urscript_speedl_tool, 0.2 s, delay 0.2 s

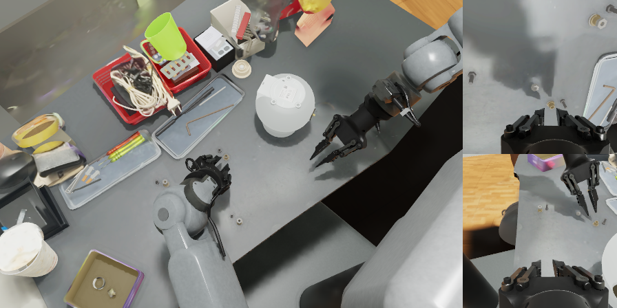R 192 895 340, -59 71 -38, -55 0 84, 21. L -20 936 351, 23 78 58, -69 -29 66, 21. Camera 973, 0 93 37, 100 0 0

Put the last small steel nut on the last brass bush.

speedl(in_tool([0.000, 0.000, 0.000, 0.00, 0.00, 0.00]), a=5) # right
rq_move(195) # right
speedl(in_tool([0.017, -0.026, -0.020, 0.39, 0.58, 1.32]), a=5) # left
rq_move(192) # left
